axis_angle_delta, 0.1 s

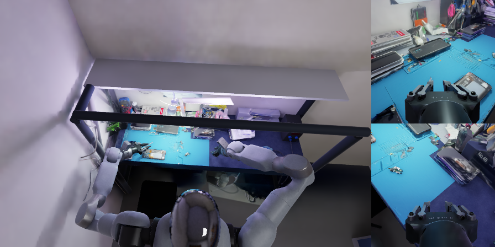R 576 -124 57, 41 33 -85, 74 -66 10, 35. L 594 325 43, 61 -53 -58, -66 -75 0, 23. Camera -100 19 1361, 56 4 -83, 7 -100 0

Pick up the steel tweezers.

right position: 0.2 -2.9 0.5; rotation: -0.16 -0.30 0.94 3.2; gripper: 3.6
left position: 1.3 1.2 -1.3; rotation: 0.20 0.96 0.18 0.5; gripper: 2.2
